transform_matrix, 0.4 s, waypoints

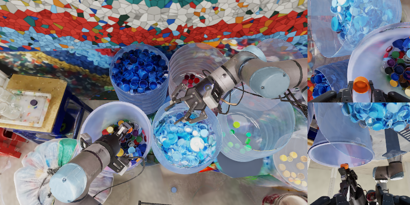R 493 -68 375, -27 87 -42, -95 -32 -5, 49. L 507 95 295, 54 -46 -71, -36 64 -68, 29. Camera 299 41 1005, 37 -9 -92, -23 -97 0
right matrix: 0.177 -0.947 -0.268 0.493 -0.387 -0.318 0.865 -0.068 -0.905 -0.050 -0.423 0.375; gripper: 0.049
left matrix: -0.763 -0.360 0.537 0.507 -0.621 0.637 -0.457 0.095 -0.178 -0.682 -0.710 0.295; gripper: 0.029

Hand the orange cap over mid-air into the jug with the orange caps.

right matrix: 0.117 -0.949 -0.293 0.494 -0.311 -0.315 0.896 -0.033 -0.943 -0.014 -0.332 0.372; gripper: 0.050
left matrix: -0.805 -0.219 0.551 0.495 -0.565 0.565 -0.602 0.082 -0.179 -0.796 -0.579 0.324; gripper: 0.000
